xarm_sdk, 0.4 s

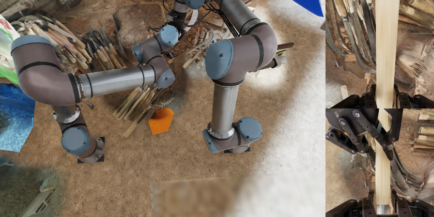R 532 -88 230, -33 22 -92, 70 70 -8, 34. L 472 -31 232, 49 6 -87, 64 65 41, 32. Camera -240 6 1077, 40 -1 -92, -7 -100 -1
right.set_servo_cartesian([532.1, -88.4, 229.8, -174.7, -23.1, 132.9])
right.set_gripper_position(325)
left.set_servo_cartesian([472.2, -30.6, 232.0, 154.8, 16.5, 127.7])
left.set_gripper_position(307)

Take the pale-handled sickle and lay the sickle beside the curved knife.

right.set_servo_cartesian([532.1, -88.4, 229.8, -174.8, -23.1, 133.1])
right.set_gripper_position(0)
left.set_servo_cartesian([472.3, -30.7, 232.1, 154.8, 16.4, 127.7])
left.set_gripper_position(699)
